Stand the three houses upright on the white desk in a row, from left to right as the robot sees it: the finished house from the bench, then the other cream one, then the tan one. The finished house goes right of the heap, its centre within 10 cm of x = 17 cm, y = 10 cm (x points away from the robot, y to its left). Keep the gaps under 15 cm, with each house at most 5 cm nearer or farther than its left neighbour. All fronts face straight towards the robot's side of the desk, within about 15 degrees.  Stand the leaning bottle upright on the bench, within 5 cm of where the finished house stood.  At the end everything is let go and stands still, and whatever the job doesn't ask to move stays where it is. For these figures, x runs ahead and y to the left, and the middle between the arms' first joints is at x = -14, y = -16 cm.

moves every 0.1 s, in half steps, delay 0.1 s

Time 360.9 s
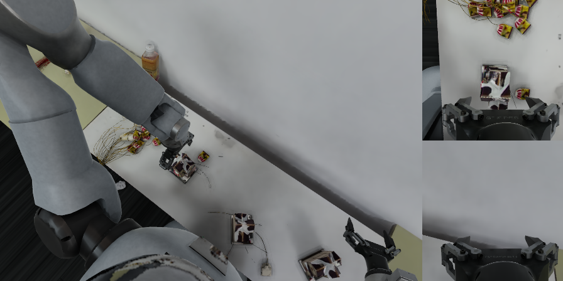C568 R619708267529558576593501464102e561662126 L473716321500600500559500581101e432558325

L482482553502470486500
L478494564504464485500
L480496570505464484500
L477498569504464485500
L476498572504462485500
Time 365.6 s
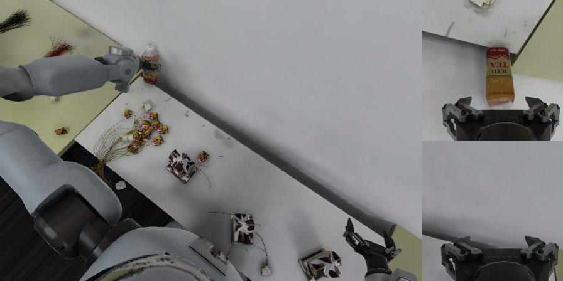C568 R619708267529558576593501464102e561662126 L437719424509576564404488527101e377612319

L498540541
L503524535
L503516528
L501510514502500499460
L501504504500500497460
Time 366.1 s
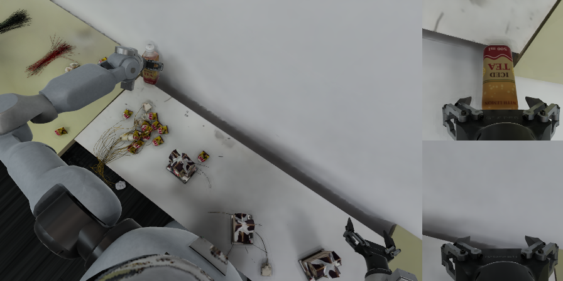C568 R619708267529558576593501464102e561662126 L437727432508576565404489526096e376640315

L500498503500500500460
L500496503500500500460
L502496503500500500460
L501496502502500499460
L501496502502500499460
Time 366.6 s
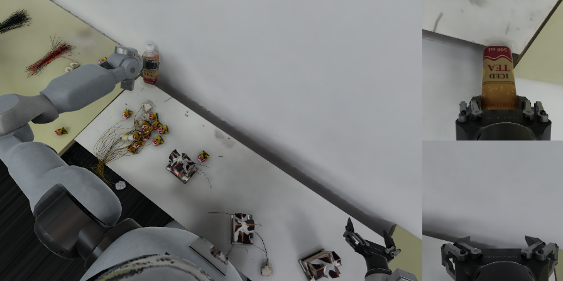C568 R619708267529558576593501464102e561662126 L437728432509576564404489525063e376640315

L502478499503500498490
L500460497506500495490
L501448502509502496490
L502446503509502496490
L503466500506502498490
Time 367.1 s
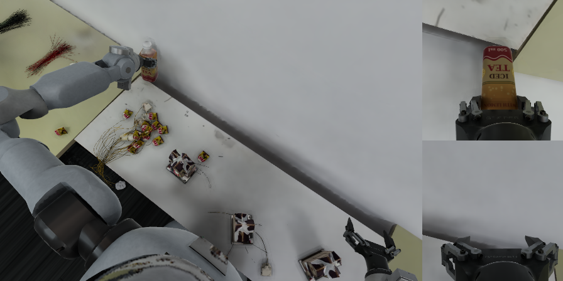C568 R619708267529558576593501464102e561662126 L436721431511573567403492524063e374631315

L506486501
L504498499
L504494502
L504492505
L504490505
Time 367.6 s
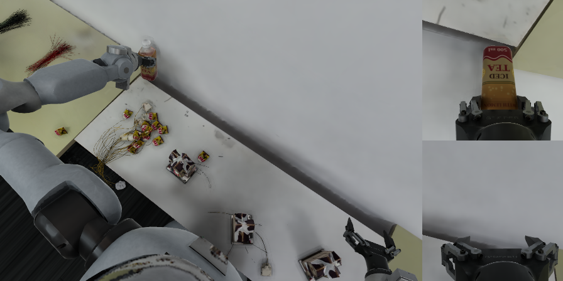C568 R619708267529558576593501464102e561662126 L436719431511573568404492525063e375624316

L504492505
L502496503
hold
hold
hold
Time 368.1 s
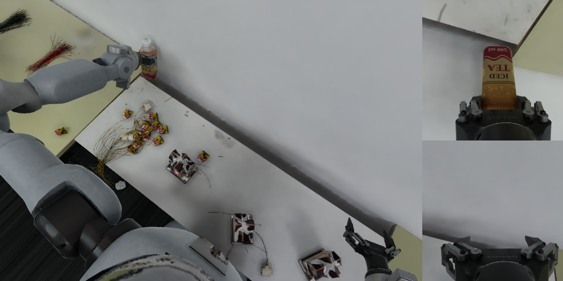C568 R619708267529558576593501464102e561662126 L437718431512572568404492525063e375622317

L486500498
L475500496503500498490
L452502493504500499490
L434510484505500496490
L426506490506500498490
L426502495506500498490
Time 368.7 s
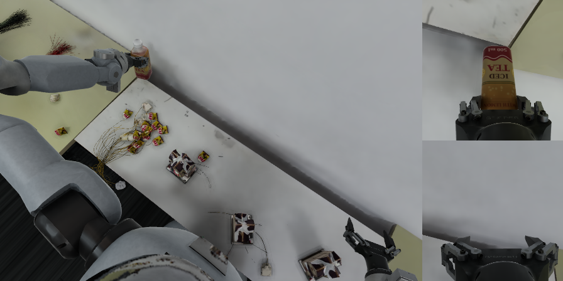C568 R619708267529558576593501464102e561662126 L427718430515568572403494525063e381602322

L426500500508498497490
L422498503509498496490
L428498501509498496490
L436496501506498498490
L451496501504498499490
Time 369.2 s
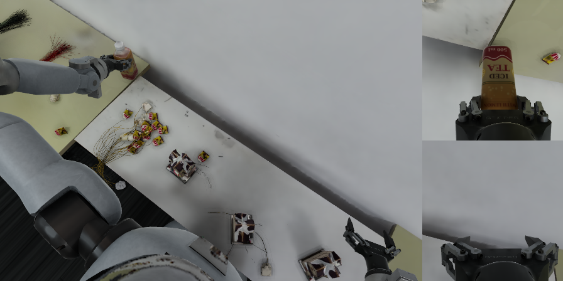C568 R619708267529558576593501464102e561662126 L411718429517563576403497525063e382597321

L460500503506498498490
L466506501
L469510498502500499490
L476506501
L480504503503498500490
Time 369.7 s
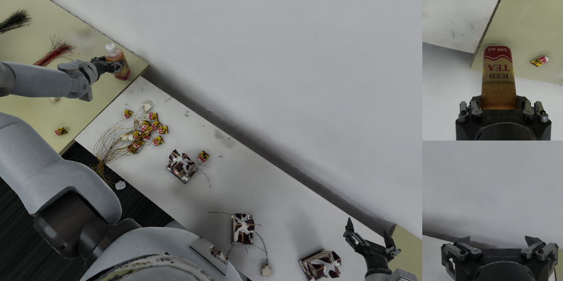C568 R619708267529558576593501464102e561662126 L404719429519560578403498525063e382597321

L487506502
L491510502
L491512502
L492510503
L492512503
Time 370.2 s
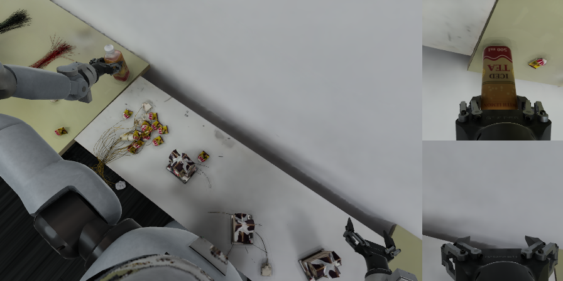C568 R619708267529558576593501464102e561662126 L402721429518559578403498525063e381599321

L492508503
L493504500
L494500502
L494500502
L494500502
L494500502
L496500501
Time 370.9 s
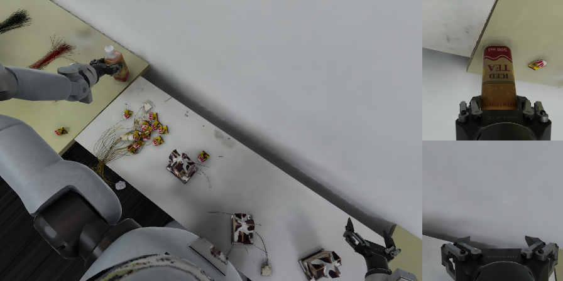C568 R619708267529558576593501464102e561662126 L402722429518559578403497524063e381601321

hold
hold
hold
L497502500502500499540
L500502500502500499540
L499504498499500498534
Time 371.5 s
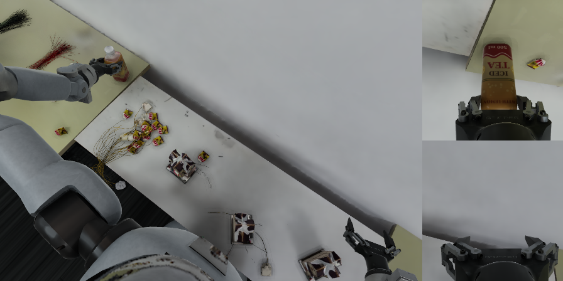C568 R619708267529558576593501464102e561662126 L401722430518558579403497524076e381601321

L501506494497500500515
L499504496
L502504496
L503502498
hold
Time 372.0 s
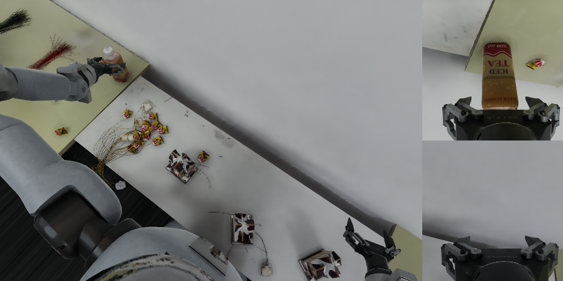C568 R619708267529558576593501464102e561662126 L401722429518559579403497524101e381600321

L500492487
L497482475
L494472465
L493468458
L494466455
L493466453
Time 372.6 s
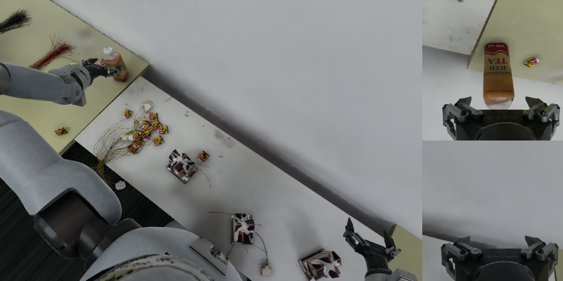C568 R619708267529558576593501464102e561662126 L399715422518558579403497524101e384591320

L493466453e502454476
L493466453e497458470
L496470461
L496476468
L498488481
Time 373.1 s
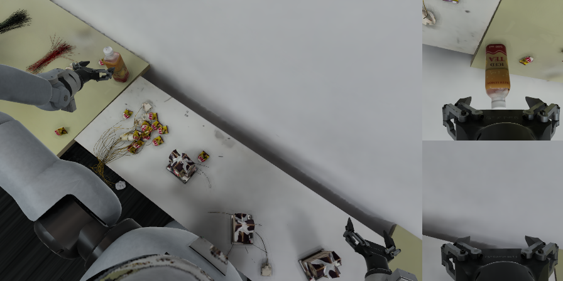C568 R619708267529558576593501464102e561662126 L397707412518559579403497524101e386580316

L500496493e492498489
Le490502490
hold
hold
hold
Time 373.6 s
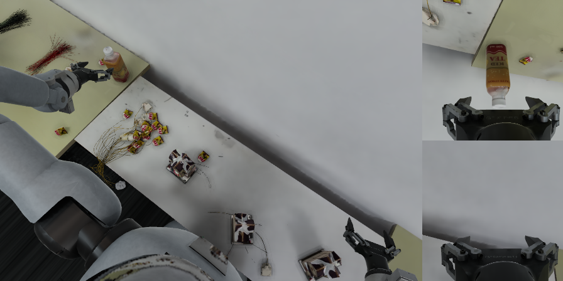C568 R619708267529558576593501464102e562661126 L397705410518559579403498524101e385578314

R492500499497494500500
R484502499496488501500
R470502497493478500500e552426486
R459504495487470500500e568404487
R451508491483464498500
R450506493486462498500
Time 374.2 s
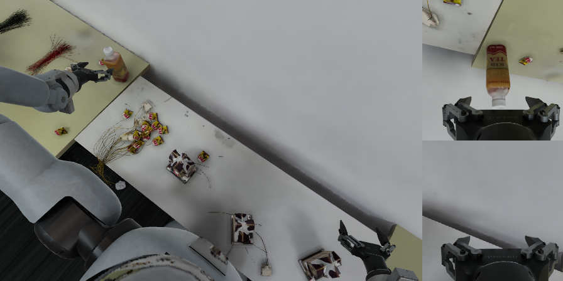C568 R611708266514563576598500482102e571649125 L397706410518559579403498524101e385578314

R454506495488464497500e556428511
R456506495486464495500e559428519
R454506495486462495500
R458504497488462494500
R460502497488462494500
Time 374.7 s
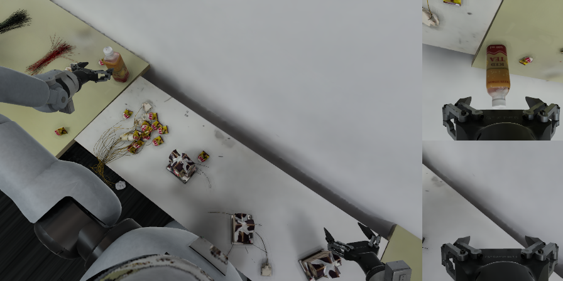C568 R597709265490571569598497517102e584634129 L397705410518559579403498524101e385578314

R459502498490462493500
R462502499491462492500
R460502497490462493500
R464502499491462492500
R466500501492462493500
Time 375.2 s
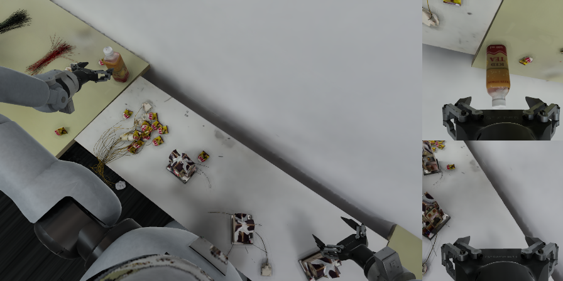C568 R586709265473578556586494550102e595624138 L397705410518559579403498524101e385578314

R463502497492462493500
R463504497493462490500
R463504497493462490500
R463504497494462492500
R466502498496460491500
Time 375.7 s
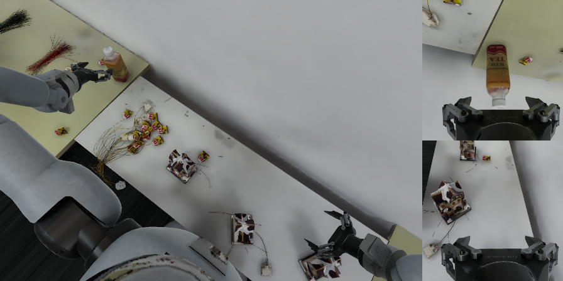C568 R576709265462583540563492577102e605613152 L397705410518559579403498524101e385578314

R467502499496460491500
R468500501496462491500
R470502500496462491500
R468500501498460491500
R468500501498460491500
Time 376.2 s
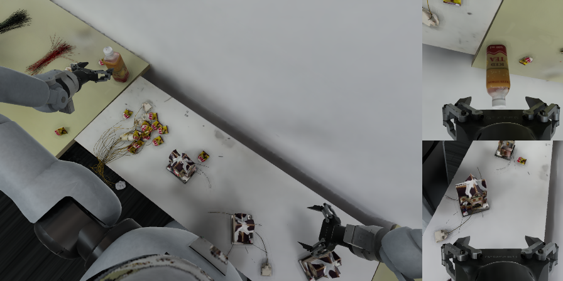C568 R567709265457587523532491594102e612603168 L397705410518559579403498524101e385578314

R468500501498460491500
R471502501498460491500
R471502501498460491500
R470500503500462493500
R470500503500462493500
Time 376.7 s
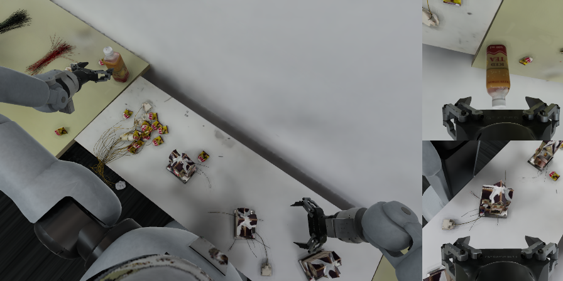C568 R560709265458591507496490599102e614596186 L397705410518559579403498524101e385578314

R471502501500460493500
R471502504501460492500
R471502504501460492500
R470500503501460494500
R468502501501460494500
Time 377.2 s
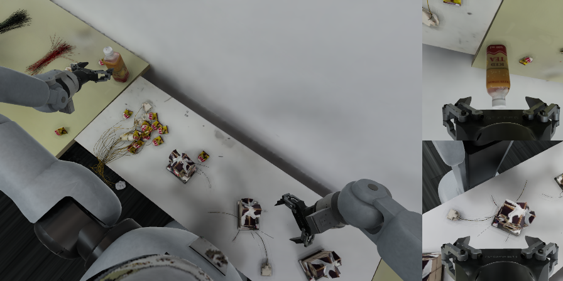C568 R552709265464593494461491591102e613591203 L397705410518559579403498524101e385578314

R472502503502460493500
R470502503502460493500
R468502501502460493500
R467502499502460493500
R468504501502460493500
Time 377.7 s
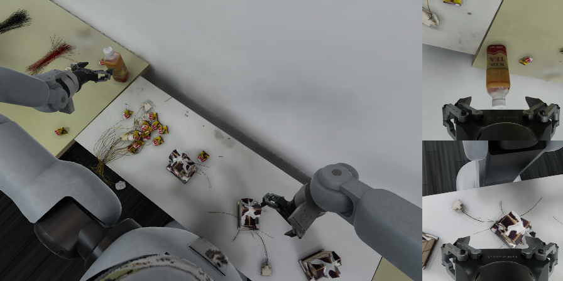C568 R545710266474595485431493572102e610588219 L397705410518559579403498524101e385578314

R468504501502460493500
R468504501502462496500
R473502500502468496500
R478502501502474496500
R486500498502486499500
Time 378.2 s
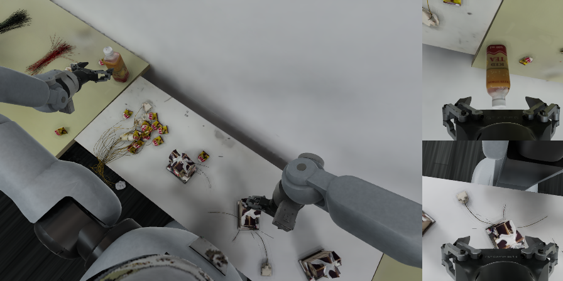C568 R539711267485597481411495546102e604587231 L397705410518559579403498524101e385578314

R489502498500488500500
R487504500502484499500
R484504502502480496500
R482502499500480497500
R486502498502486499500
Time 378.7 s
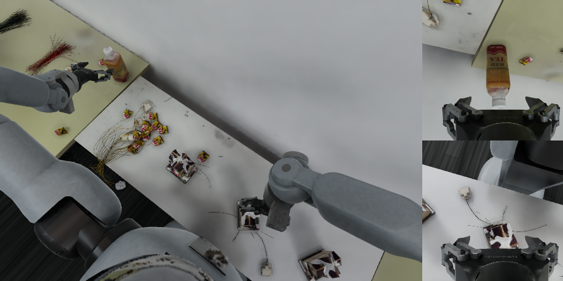C568 R536711267490597480406497533102e602586237 L397705410518559579403498524101e385578314

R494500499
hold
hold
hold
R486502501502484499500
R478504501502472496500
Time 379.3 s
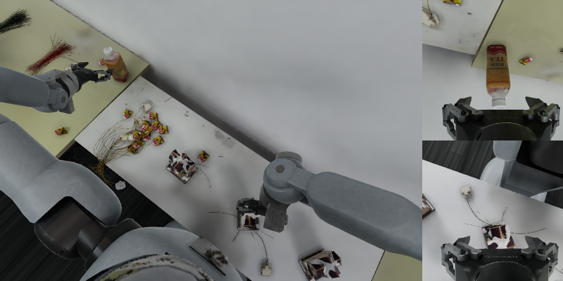C568 R534711267492598481404497527102e600587239 L397705410518559579403498524101e385578314

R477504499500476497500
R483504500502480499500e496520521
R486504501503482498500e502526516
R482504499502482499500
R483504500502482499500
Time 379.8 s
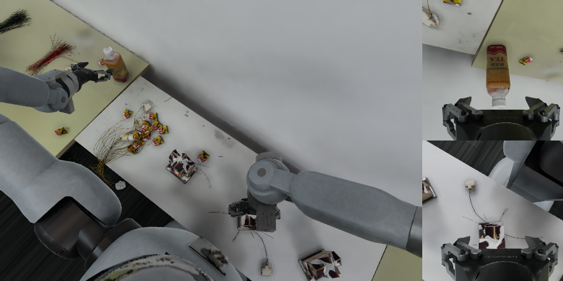C568 R530712268498598481400499508102e597589245 L397705410518559579403498524101e385578314

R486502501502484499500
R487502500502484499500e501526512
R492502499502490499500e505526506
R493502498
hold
